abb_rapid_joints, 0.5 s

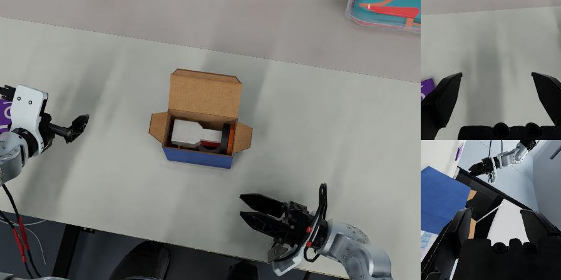R joints -20 -63 30 -5 -86 -34 -57, 210 -60 131, 7 99 10, -53 -5 85, 58. L joints 18 87 19 -12 -90 34 3, 287 299 92, 74 -11 -67, -7 -99 9, 81. Camera 115 -26 899, 24 7 -97, 28 -96 0
T_ROB_R: MoveAbsJ [-19.8,-63.0,29.8,-4.5,-85.9,-33.8,-57.1], vmax, fine, tool0;
T_ROB_R: g_MoveTo 58.0;
T_ROB_L: MoveAbsJ [18.2,87.1,19.1,-12.3,-90.4,33.9,3.3], vmax, fine, tool0;
T_ROB_L: g_MoveTo 80.6;

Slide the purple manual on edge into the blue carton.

T_ROB_R: g_MoveTo 57.8;
T_ROB_L: MoveAbsJ [28.8,78.3,29.3,-9.6,-88.2,36.2,9.4], vmax, fine, tool0;
T_ROB_L: g_MoveTo 81.0;
